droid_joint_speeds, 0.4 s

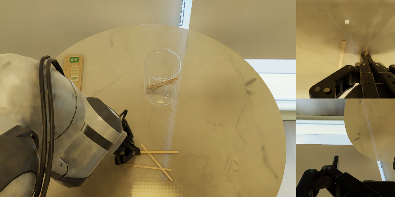R joints -5 -63 -7 -162 -2 126 -10, 342 -362 376, 45 1 -89, -1 100 1, 88. L joints -35 16 3 -144 -82 155 134, 382 36 15, 1 -47 -88, 100 1 0, 4. Camera -3 -2 958, 51 0 -86, 0 -100 0

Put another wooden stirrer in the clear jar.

[0.00, 0.00, 0.00, 0.00, 0.00, 0.00, 0.00, 0.00, -0.04, -0.42, 0.04, -0.18, 0.55, 0.00, -0.66, 1.00]
